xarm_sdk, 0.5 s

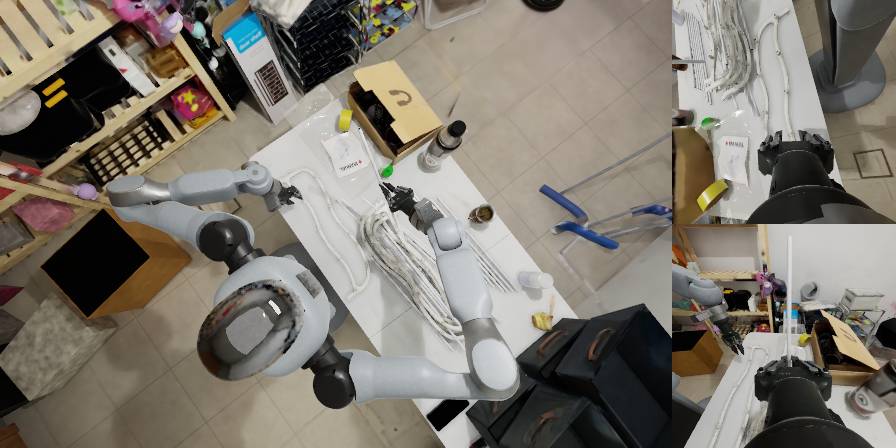R 454 102 310, 1 82 -58, 100 -2 0, 10. L 214 283 97, 24 -25 -94, -92 26 -31, 39. Camera 166 -11 1401, 8 10 -99, 77 -64 0
right.set_servo_cartesian([454.4, 101.5, 309.6, -179.9, -54.7, 88.9])
right.set_gripper_position(80)
left.set_servo_cartesian([214.0, 283.4, 97.3, -161.8, -9.7, -108.8])
left.set_gripper_position(325)

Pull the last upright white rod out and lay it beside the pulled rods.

right.set_servo_cartesian([488.5, 38.9, 279.9, -182.6, -42.6, 90.0])
right.set_gripper_position(0)
left.set_servo_cartesian([214.6, 289.1, 98.2, -161.8, -9.5, -108.5])
left.set_gripper_position(333)
